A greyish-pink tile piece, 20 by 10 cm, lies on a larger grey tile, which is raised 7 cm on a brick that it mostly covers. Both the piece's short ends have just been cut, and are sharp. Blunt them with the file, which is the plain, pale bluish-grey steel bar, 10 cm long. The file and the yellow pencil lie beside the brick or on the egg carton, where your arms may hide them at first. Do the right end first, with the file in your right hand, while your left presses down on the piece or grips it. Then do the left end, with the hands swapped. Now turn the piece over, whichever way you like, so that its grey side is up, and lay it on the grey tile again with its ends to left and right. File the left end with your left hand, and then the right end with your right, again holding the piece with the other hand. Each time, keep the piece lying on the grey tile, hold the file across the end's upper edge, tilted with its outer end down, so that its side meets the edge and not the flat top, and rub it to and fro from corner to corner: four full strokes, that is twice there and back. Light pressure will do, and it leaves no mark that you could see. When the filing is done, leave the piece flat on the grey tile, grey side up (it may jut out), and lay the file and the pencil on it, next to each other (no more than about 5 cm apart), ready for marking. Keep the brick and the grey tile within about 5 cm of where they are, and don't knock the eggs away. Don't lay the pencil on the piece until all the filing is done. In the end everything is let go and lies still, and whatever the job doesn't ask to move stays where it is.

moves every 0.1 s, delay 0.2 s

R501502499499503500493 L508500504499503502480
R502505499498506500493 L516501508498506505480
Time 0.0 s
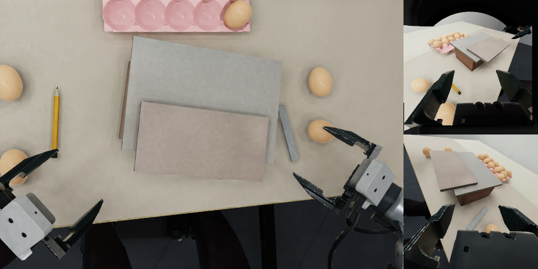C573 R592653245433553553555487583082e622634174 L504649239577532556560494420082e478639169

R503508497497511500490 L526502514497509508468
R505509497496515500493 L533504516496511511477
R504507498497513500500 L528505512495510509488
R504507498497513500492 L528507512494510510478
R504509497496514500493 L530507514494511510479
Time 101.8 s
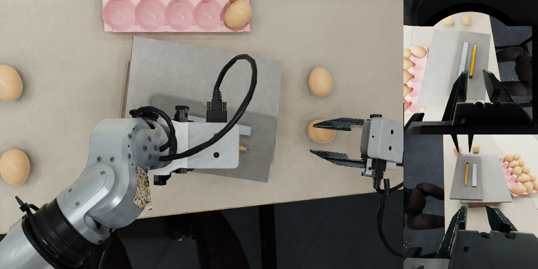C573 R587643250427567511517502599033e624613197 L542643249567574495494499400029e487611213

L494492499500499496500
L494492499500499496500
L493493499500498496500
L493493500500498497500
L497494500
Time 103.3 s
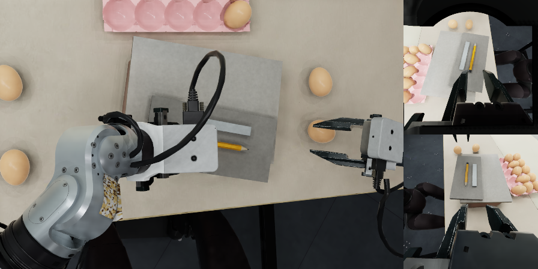C573 R587643250427567511517502599033e624613197 L538640248571570498498499400029e483611210

hold
hold
hold
hold
hold
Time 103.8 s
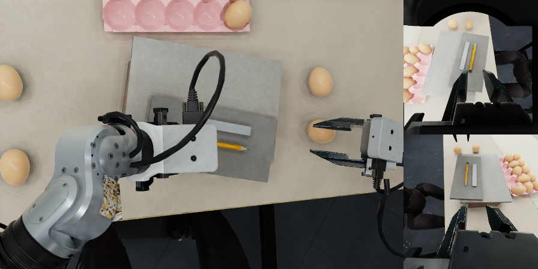C573 R587643250427567511517502599033e624613197 L538640248571570498498499400029e483611210

hold
hold
hold
hold
hold
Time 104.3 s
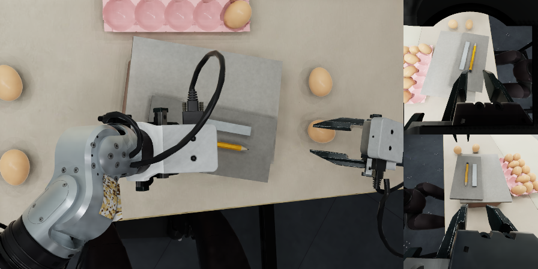C573 R587643250427567511517502599033e624613197 L538640248571570498498499400029e483611210

done
